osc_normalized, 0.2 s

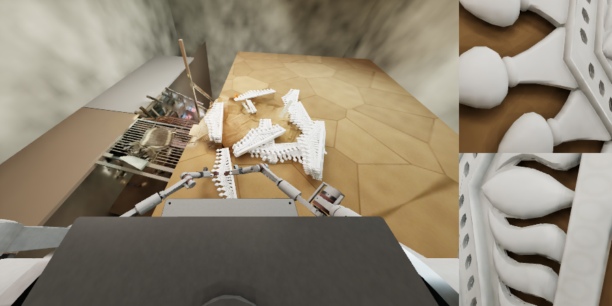R 583 7 26, 30 53 -79, 31 -84 -45, 77. L 578 126 24, 43 -44 -79, -10 -89 44, 78. Base. Camera 114 -1 956, 59 0 -81, 0 -100 0

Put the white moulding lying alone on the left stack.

[-0.005, 0.020, 0.005, 0.001, 0.003, -0.006, -0.95, 0.003, -0.026, -0.006, 0.002, 0.004, 0.001, -1.00, 0.000, 0.000, 0.001]
